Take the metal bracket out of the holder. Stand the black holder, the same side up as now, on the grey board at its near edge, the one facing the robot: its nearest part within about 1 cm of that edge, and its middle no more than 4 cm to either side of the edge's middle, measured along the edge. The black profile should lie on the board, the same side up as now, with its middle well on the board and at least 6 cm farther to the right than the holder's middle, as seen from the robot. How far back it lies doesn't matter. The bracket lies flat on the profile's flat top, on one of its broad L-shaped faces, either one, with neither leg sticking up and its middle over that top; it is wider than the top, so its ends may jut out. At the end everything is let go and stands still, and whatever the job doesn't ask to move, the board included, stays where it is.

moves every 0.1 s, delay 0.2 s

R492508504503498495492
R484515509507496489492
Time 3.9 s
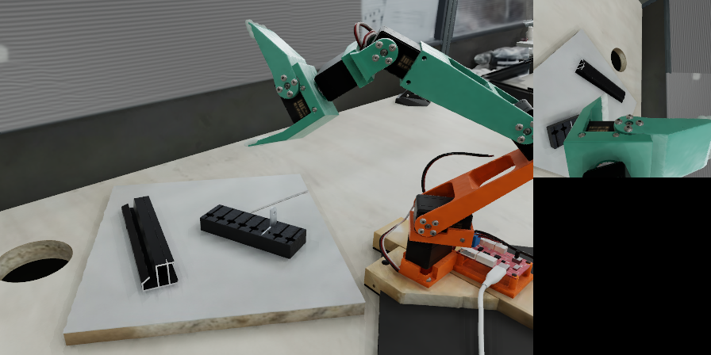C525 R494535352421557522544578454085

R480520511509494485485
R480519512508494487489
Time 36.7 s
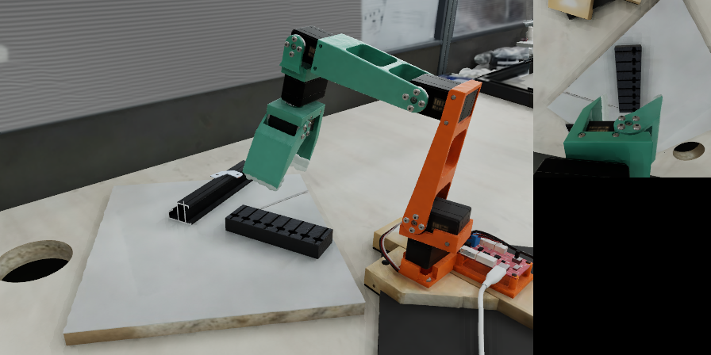C525 R504553366485598514555496583048

done
